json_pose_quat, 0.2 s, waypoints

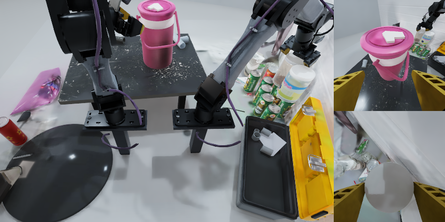R 289 -605 269, 27 -42 -87, -86 -52 -1, 87. L 288 87 428, 52 -75 -40, -82 -57 -2, 93. Camera -409 2 749, 64 -4 -76, -4 -100 2
{"right": {"position": [0.289, -0.605, 0.269], "rotation": [0.122, 0.840, -0.476, 0.228], "gripper": 0.087}, "left": {"position": [0.288, 0.087, 0.428], "rotation": [0.248, 0.739, -0.394, 0.487], "gripper": 0.093}}

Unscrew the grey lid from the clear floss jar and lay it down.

{"right": {"position": [0.290, -0.601, 0.297], "rotation": [0.121, 0.837, -0.484, 0.225], "gripper": 0.077}, "left": {"position": [0.271, 0.085, 0.421], "rotation": [0.253, 0.746, -0.377, 0.487]}}
